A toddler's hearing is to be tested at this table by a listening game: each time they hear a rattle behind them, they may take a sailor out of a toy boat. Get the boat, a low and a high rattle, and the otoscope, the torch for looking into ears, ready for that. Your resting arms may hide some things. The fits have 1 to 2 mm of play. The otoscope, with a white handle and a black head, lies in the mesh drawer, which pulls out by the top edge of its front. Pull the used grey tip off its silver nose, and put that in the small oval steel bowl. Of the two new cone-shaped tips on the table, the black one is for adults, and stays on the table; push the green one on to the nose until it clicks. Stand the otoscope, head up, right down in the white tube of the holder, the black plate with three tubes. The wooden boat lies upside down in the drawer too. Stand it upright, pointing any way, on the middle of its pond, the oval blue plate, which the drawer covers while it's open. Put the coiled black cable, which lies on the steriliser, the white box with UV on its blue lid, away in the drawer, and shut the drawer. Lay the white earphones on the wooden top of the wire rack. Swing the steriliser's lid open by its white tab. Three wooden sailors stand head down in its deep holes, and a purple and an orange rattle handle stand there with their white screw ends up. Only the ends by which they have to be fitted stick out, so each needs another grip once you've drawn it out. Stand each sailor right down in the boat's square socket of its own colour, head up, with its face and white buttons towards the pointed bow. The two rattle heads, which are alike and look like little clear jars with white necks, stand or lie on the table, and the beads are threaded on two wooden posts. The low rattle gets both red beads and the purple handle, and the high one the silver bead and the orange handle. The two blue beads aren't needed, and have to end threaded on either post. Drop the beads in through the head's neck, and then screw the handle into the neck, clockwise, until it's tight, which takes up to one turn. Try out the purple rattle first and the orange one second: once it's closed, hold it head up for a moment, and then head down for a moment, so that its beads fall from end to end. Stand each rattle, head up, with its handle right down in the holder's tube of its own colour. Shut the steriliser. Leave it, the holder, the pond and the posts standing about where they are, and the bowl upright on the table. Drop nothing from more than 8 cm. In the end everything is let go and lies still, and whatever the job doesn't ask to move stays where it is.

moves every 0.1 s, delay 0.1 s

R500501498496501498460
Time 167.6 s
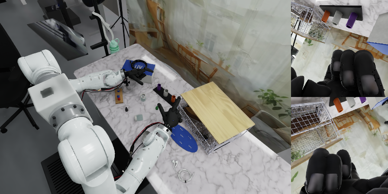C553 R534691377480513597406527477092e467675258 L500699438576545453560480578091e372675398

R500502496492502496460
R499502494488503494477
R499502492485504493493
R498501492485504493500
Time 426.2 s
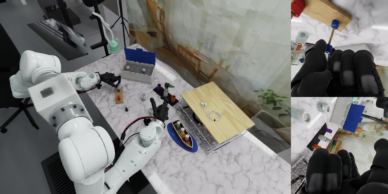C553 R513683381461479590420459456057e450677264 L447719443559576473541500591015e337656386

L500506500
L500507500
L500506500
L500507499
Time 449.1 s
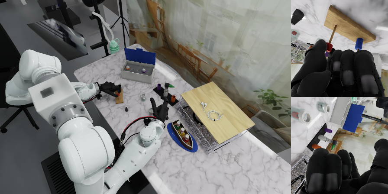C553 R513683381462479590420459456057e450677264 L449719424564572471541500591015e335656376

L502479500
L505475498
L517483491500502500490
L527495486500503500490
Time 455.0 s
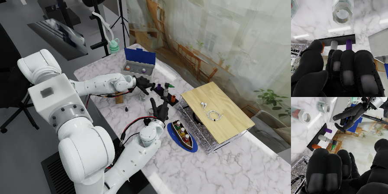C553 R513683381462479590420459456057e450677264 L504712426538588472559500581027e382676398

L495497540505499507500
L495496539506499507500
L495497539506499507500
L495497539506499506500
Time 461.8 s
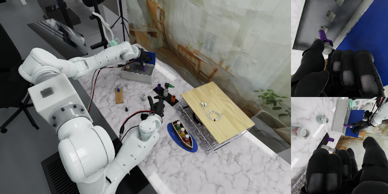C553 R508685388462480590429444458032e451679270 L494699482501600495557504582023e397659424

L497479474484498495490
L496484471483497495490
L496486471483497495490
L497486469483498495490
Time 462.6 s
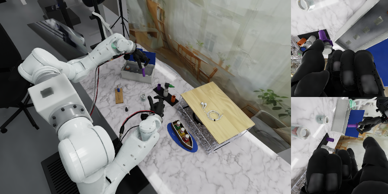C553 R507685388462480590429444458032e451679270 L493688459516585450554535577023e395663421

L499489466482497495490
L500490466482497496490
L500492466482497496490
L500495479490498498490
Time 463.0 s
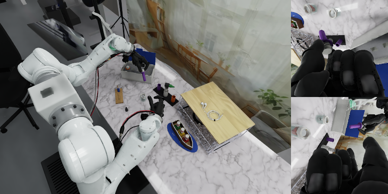C553 R507685388462480590429444458032e451679270 L493683443525565429554552566023e394667416

L500497479490498498490
L503494470485497497490e494505493
L502497476489498498490e493502497
L501499478491499499490
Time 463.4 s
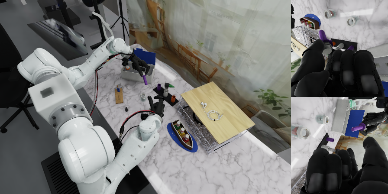C553 R507685388462480590429444458032e451679270 L494682433530552420553560559023e393669412

L503497471486498498490
L503498475489498498490
L502499479491498499490
L503498479490498499490e495504493
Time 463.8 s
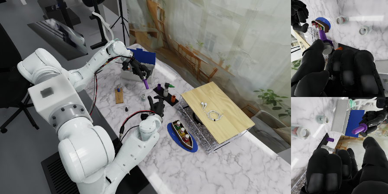C553 R507685388462480590429444458032e451679270 L496681424533540414553567552023e393672409

L503498479491499499490e495504494
L501500484494499499490
L502500489496499499490
L502500491496499499490
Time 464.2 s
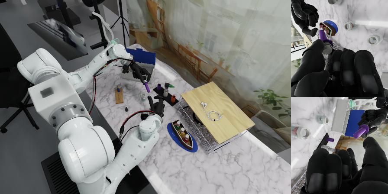C553 R507685388462480590429444458032e451679270 L497681416536529411553572545023e392674405

L501498492496499499490
L501498492496499499490
L501498493497499499490
L501499493497500500490e497500500
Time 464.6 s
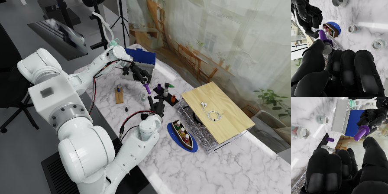C553 R507685388462480590429444458032e451679270 L498681414537524410553574542022e392675403

L501499493497500500490e497500500
L501500495498499500490
L500499497
L500499498
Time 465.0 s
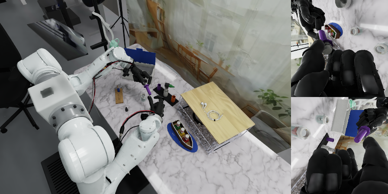C553 R507685388462480590429444458032e451679270 L498681411538521410553575539022e391675402

hold
hold
R497500507501500501500
R495500513502501501500
R494500515503501501500
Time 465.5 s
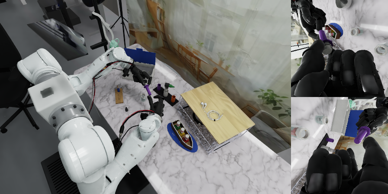C553 R506685390463478590429444457032e451679271 L498681411538521410553575539022e391675402

R496500510
R498500508
R498498507
R497498507
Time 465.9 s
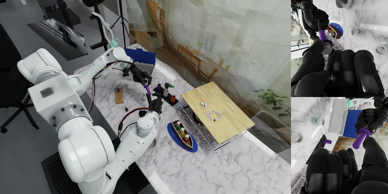C553 R505685394463476590430444456032e450679274 L498681411538520410553575539022e391675402

R498498507
R498498507
R498498507
R499499505
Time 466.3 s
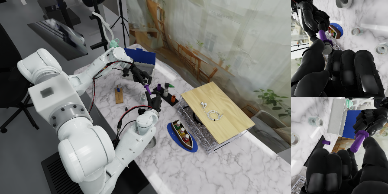C553 R504684397463476590430444456032e450680275 L498681411538520410553575539022e391675402

hold
hold
hold
hold
R500500500500500500468
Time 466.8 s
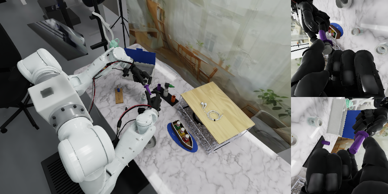C553 R504684397463476590430444456032e450680276 L498681411538520410553575539022e391675402

R500500500500500500468
R500500500500500500490
R500500500500500500490
R500500500500500500490
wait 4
L500500501500500500522
L500500501500500500522
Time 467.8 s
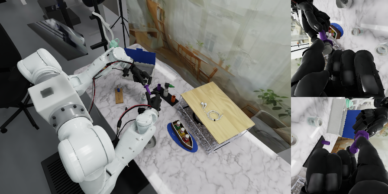C553 R504684397463476590430444456014e450680276 L498681411538520410553575539023e391675402

L500500500500500500513
hold
hold
hold
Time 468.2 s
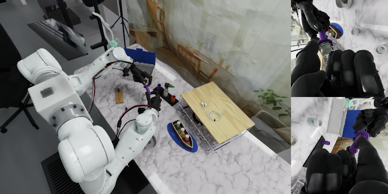C553 R504684397463476590430444456014e451680276 L498681411538520410553575540036e390675402

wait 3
R501498500499497496490 L495498511
R502496500497495493490 L489497523501500499500
R504493500496493488490 L485511519508496496500
R504490500495491485490 L483526506512493494500
R505489501495490484490 L482535493512493494500
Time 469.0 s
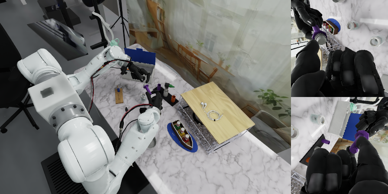C553 R505683397452488587426452452014e458680275 L494684417544527414555567550036e385676399

R505488501496490484490 L484536490513492493500
R503492501498494490490 L489523491507495496500
R503493501497494490490 L493524488507496497500
R503492500495491486490 L498528489514494494500
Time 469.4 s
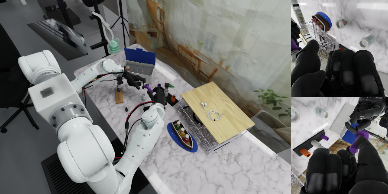C553 R506680397441502581425463446014e469679274 L490695416554537425555552565036e374678385

R506489500495490484490 L503534478514494494500
R505489501496490484490 L508533475513494494500
R503492501497494490490 L506521481507497497500
R503494501497494491490 L508521482507497498500
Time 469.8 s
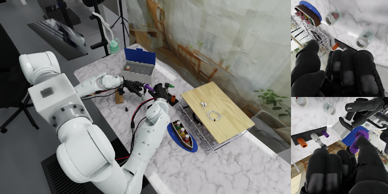C553 R508676397434518573425474439014e478677273 L492705410563546437553535577036e370679375

R502493500496492488490 L515523483512494496500
R504493500497494490490 L511521479508497497500
R503493501497494490490 L511521479508497497500
R503493501496492487490 L515525482512495496500
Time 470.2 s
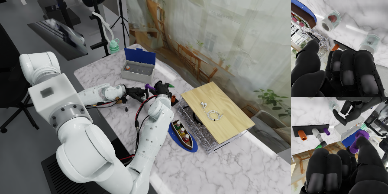C553 R509674397431532565429482432014e486674274 L498713404570552451548517586036e371679367

R503493501497494490490 L511522480507497497500
R504493500497493489490 L509519484506497498500
R504493500495491486490 L511518487509496497500
R506490501495491484490 L507513488505498499500
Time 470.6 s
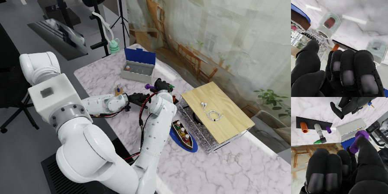C553 R510671397431548554434491425014e494670276 L503721398575554463543503590036e374679363

R505489501495490484490 L502505495
R505490501495490484490
R505490501495490484490
R505491500495490484490
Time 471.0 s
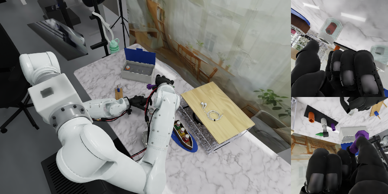C553 R512668398438567541445499417014e502665279 L504722397575555463543502590037e376679362

R505490500496490484490
R505491499496489484490
R505491499497489484490
R506492498498489484490
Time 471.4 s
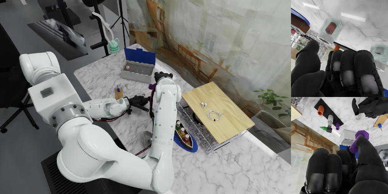C553 R513664397450582528460507409014e509660282 L504722397575555463543502590037e376679362

R505492497498488485490
R505493496498488485490
R506493496499488485490
R505493495500487486490
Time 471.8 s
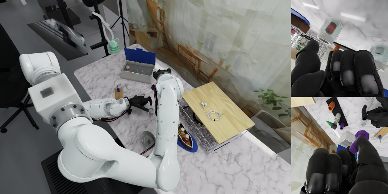C553 R515662396463591520476511403014e513655282 L504722397575555463543502590037e376679362

R505494494500487486490
R506495493501487487490
R505495493501486487490
R505495492501486487490
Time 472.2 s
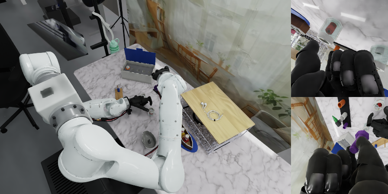C553 R517659394479596515499515401014e516651280 L504722397575555463543502590037e376679362

R505495492502486488490
R505495492502486488490e509483486
R506495492502487488490e511479485
R506496491501486487490
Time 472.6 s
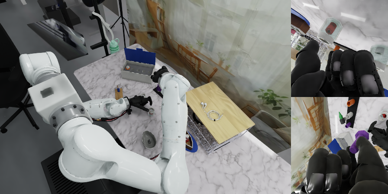C553 R519657391496599516525517405014e518646276 L504722397575555463543502590037e376679362

R504497491501486488490
R504496492502486488490e507483489
R505495492502486488490e509477486
R506496490501486488490
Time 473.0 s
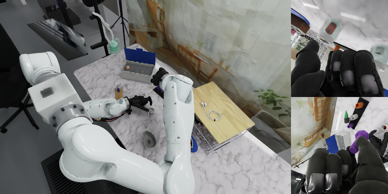C553 R521655387510597520548513413014e521640272 L504722397575555463543502590037e376679362

R505496491501486488490
R505496491501486488490
R504495491502486488490e508468487
R505495491502486488490e507466487
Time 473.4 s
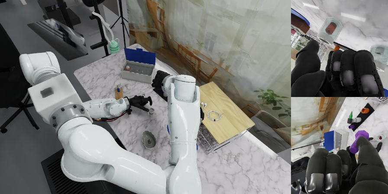C553 R522653384522594528567506426014e523632268 L504722397575555463543502590037e376679362

R506497490500486487490
R505497491501486488490
R505496492502486488490
R505496491501486488490
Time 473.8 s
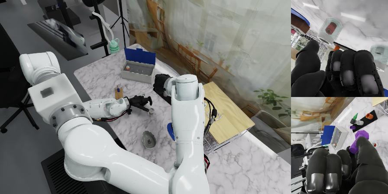C553 R524652381533587536581493442014e525623265 L504722397575555463543502590037e376679362

R505495491501486488490
R505495492502486488490
R505495492502486488490
R505495491502486488490
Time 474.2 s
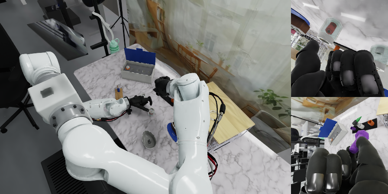C553 R526650378538580545589481458014e525619263 L504722397575555463543502590037e376679362

R505495491502487488490
R505496491502487488490
R505496492502486488490
R505495492501486488490
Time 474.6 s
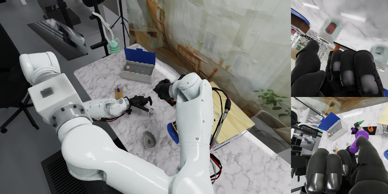C553 R528648374542570558591464479014e525616261 L504722397575555463543502590037e376679362

R505495492501486488490e499488495
R505495492502486487490e499487494
R506496491502487488490
R502497494501492493490
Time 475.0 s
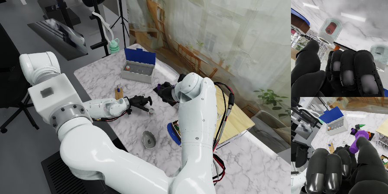C553 R530646371540560569585448496014e525613260 L504722397575555463543502590037e376679362

R502498495500494494490
R502497494501491492490
R503497494501491492490
R503497495501492493490e498490496
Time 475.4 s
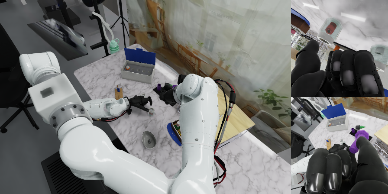C553 R531645370538556573580440503014e524612259 L504722397575555463543502590037e376679362

R502497495501492493490e498488496
R502498496500495496490
hold
hold
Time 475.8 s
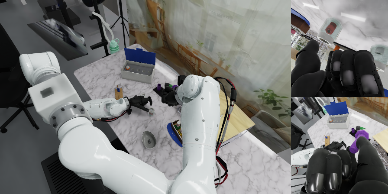C553 R531644368536552578575434510014e524609257 L504722397575555463543502590037e376679362

hold
hold
L500500500500500500521
L500500500500500500521
L500500500500500500510
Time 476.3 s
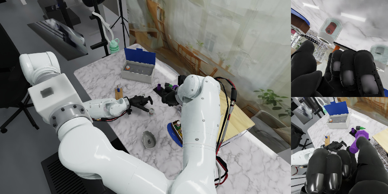C553 R531644368535552578575435510014e524609257 L504722397575555463543502590056e376679362

hold
hold
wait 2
L502510498
L504518496
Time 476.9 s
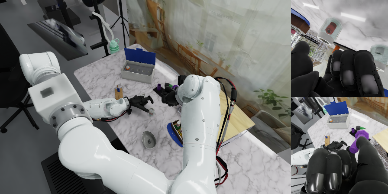C553 R531644368535552578575435510014e524609257 L504723397575555464543502590057e377680362

L503514496
L504511497
L505512498
L504513497
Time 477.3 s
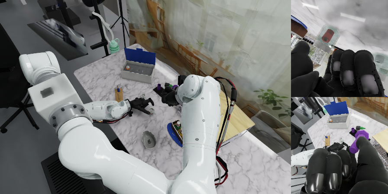C553 R531644368535552578575435510014e524609257 L505729396575555464543502590057e379680362

L502507498
L502505498
L503506498
L503507497
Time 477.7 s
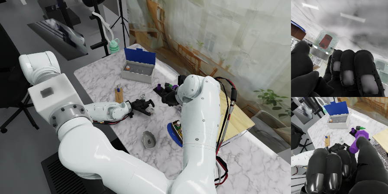C553 R531644368535552578575435510014e524609257 L506732396575555464543502590057e381680362

L502507498
L502507498
L502506498
L502502498
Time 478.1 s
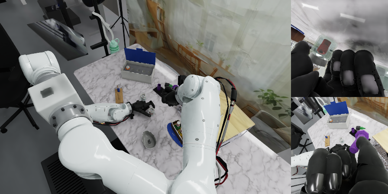C553 R531644368535552578575435510014e524609257 L507735395575555463543502590057e383681363

hold
hold
hold
hold
L500500500499500499460
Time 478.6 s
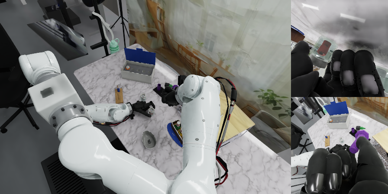C553 R531644368535552578575435510014e524609257 L507735395575555463543502590057e383681363

L500500500499500499460
L499501500500500500464
L499502500500500501464
L499502500500500501464
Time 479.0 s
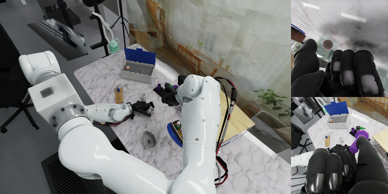C553 R531644368535552578575435510014e524609257 L507735395575554463543502590040e383681363

hold
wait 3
L500485501501501500490
L500469502502502501490
L503454507506507500490
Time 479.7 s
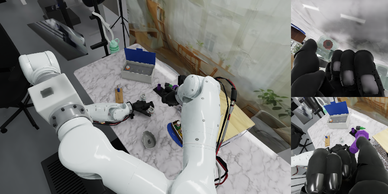C553 R531644368535552578575435510014e524609257 L507732395574556463543503590040e382681364

L505449510510511500490
L506451514513513501490
L508454514514515501490
L509456515514515501490
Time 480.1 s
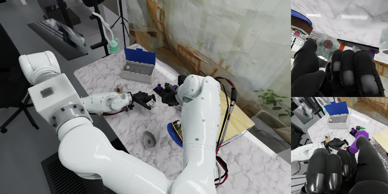C553 R531644368535552578575435510014e524609257 L509713399564565459560492580040e378680374

L508457516514515501490
L509458514514515501490
L510459513514515501490
L512459510514515501490
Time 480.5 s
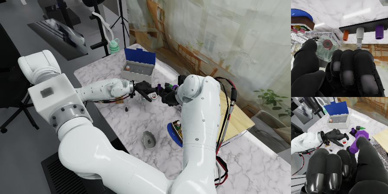C553 R531644368535552578575435510014e524609257 L511699404551576459576482563040e380679389

L513461509514515501490
L515463505514515501490
L517464503514515501490
L519466499513515501490
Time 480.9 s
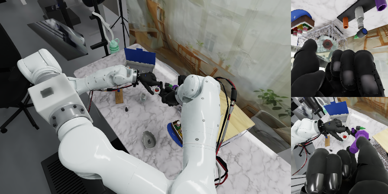C553 R531644368535552578575435510014e524609257 L516685406539585464588476541040e388675402

L520468499514515501490
L522470496514515502490
L523471494514515502490
L525471490513515501490
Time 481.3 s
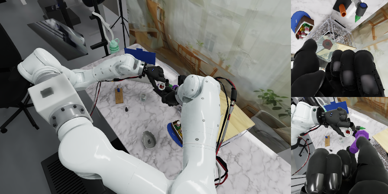C553 R531644368535552578575435510014e524609257 L524675405528592474596476516040e402668412

L527473487513515501490
L528474486513515502490
L528474485513515502490
L528474485513515501490
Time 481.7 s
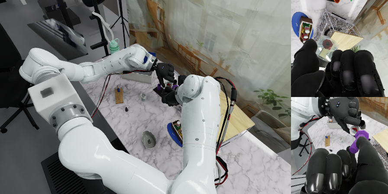C553 R531644368535552578575435510014e524609257 L535666400519597486597479491040e418659416

L527475485513515502490
L523478487511512502490
L519481489509510501490
L510490494505506500490
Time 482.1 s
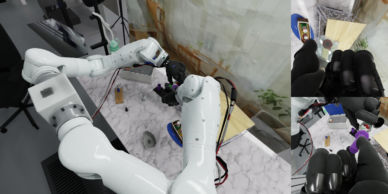C553 R531644368535552578575435510014e524609257 L544659396514599498595486472040e430649417

L504494497e503491504
L500499498e499496504
L500499500
hold
